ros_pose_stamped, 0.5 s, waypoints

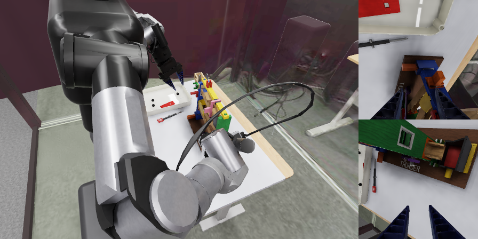R 256 -220 172, 29 59 -75, 17 -80 -57, 29. L 305 189 170, 32 -31 -90, 94 18 27, 46. Camera -19 -605 821, 26 64 -72, 92 -38 0
right_pose: {position: {x: 0.2564, y: -0.2198, z: 0.1724}, orientation: {x: -0.935, y: -0.034, z: -0.166, w: 0.311}}
right_gripper: {position: 0.0291}
left_pose: {position: {x: 0.3051, y: 0.1891, z: 0.1696}, orientation: {x: 0.638, y: 0.736, z: -0.013, w: 0.226}}
left_gripper: {position: 0.0457}

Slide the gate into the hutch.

right_pose: {position: {x: 0.2564, y: -0.2197, z: 0.1725}, orientation: {x: -0.935, y: -0.034, z: -0.166, w: 0.311}}
right_gripper: {position: 0.0292}
left_pose: {position: {x: 0.3095, y: 0.2109, z: 0.1413}, orientation: {x: 0.441, y: 0.888, z: -0.088, w: 0.102}}
left_gripper: {position: 0.0473}
